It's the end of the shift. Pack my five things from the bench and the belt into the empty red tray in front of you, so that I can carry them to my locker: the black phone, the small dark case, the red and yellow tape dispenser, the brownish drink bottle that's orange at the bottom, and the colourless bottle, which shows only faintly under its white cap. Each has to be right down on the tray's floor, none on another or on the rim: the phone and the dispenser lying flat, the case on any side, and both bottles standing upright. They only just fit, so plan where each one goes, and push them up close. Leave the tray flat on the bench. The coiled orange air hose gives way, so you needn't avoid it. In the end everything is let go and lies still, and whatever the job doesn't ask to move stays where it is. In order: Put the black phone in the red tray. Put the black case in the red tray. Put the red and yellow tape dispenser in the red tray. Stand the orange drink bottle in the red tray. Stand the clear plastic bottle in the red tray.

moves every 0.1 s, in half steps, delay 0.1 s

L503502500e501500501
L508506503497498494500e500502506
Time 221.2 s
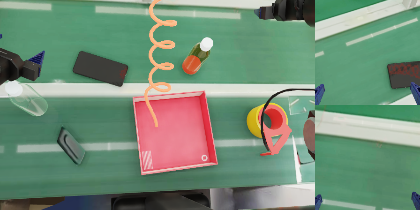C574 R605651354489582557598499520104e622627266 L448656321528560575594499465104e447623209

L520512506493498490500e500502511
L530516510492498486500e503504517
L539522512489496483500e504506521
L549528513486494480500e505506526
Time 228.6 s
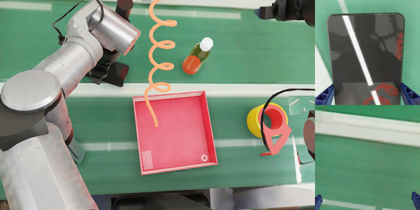C574 R605651354489582557598499520104e622627266 L490705325483598504528501596078e473608269

L534426478501520499490
L543432472501526499490
L547456465500532500490
L550474462501534499490
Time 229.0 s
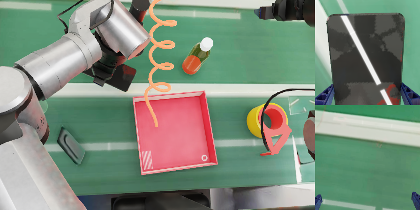C574 R605651354489582557598499520104e622627266 L498693319484599507544500590078e466603268

L546488458500536500490
L543494458500538500490
L544496457500538500490
L543496455500538500490
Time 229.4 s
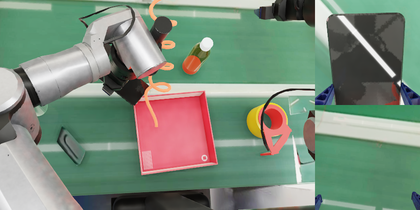C574 R605651354489582557598499520104e622627266 L507691310487599511566500575078e464602267

L547496454500540500490
L547496454501538501490
L550496451500538500490
L553494451500538500490
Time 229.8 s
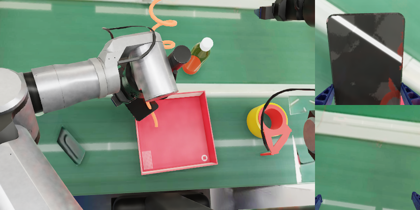C574 R605651354489582557598499520104e622627266 L517691300491599514584500554078e465603268

L550494454501538501490
L547494457500536500490
L530496471500524500490
L523496480500518500490
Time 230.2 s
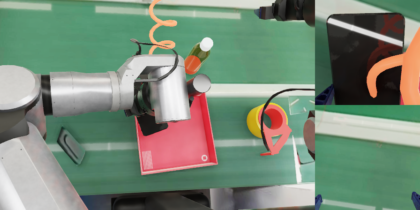C574 R605651354489582557598499520104e622627266 L526691292495599516594500533078e468604269

L523496480501518501490
L523494480501518501490
L519496482500514500490
L513496490500510500490
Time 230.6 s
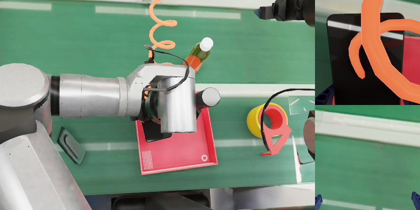C574 R605651354489582557598499520104e622627266 L530691288496599517598500522078e470604270

L510496493500508500490
L510496493501508499490
L509496492503508500490
L510498490501508501490
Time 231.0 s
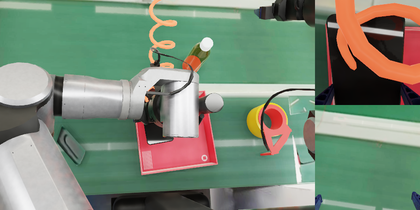C574 R605651354489582557598499520104e622627266 L532690286497598517599500517078e471605270

L511498492500508500490
L509496494
L504496499
L501496501
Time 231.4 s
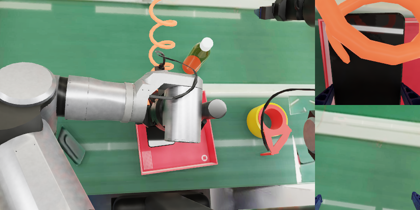C574 R605651354489582557598499520104e622627266 L533690284498599517599500513078e472605270

L500496503
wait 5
L503514494
L504530487
L503550480
L502554484
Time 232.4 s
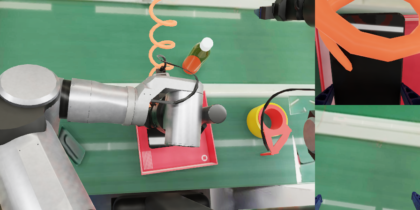C574 R605651354489582557598499520104e622627266 L534695283498598518599499513078e473608270

L502548487
L501538493
L499534496
L497528497
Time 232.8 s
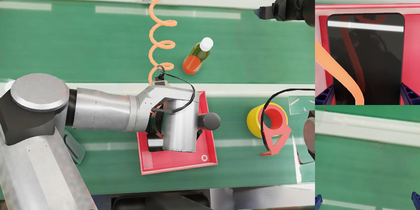C574 R605651354489582557598499520104e622627266 L534703282498598518599500513078e474612268

L499524496
L500518497
L500516497
L500516500
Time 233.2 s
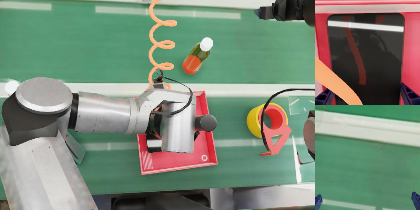C574 R605651354489582557598499520104e622627266 L534707282498598518599500513078e475614267

L500516497
L500516497
L500512497
L499506499
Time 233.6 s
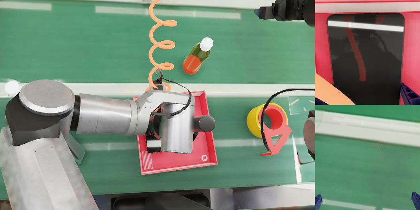C574 R605651354489582557598499520104e622627266 L535709282498598518599500513078e475615267

hold
hold
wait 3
L499502499499502501514
L499502499499502501506
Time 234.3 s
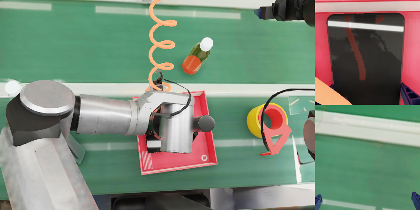C574 R605651354489582557598499520104e622627266 L535710281498598517599500512082e475615267

hold
L499500501
L501494501498500516500
L503488500497500528500
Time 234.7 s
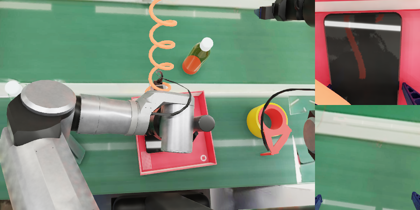C574 R605651354489582557598499520104e622627266 L534709281493598516599504513084e478615268

L503490503497500525500
L500494503498500518500
L494498503500500511491
L490500501501500504491
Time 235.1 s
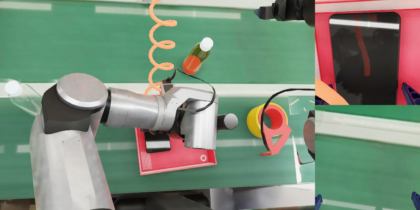C574 R605651354489582557598499520104e622627266 L535708281480597515598518512080e487616271

L487502498499500501488
L487502498500500500492
L490502498500500500490
L492502497500502500493
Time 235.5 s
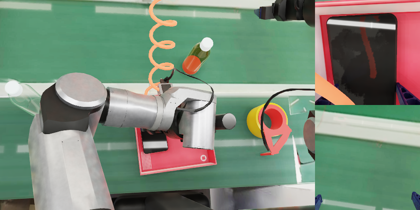C574 R605651354489582557598499520104e622627266 L532708282479597515597519513066e486616271

L494502497
L497500497
hold
hold
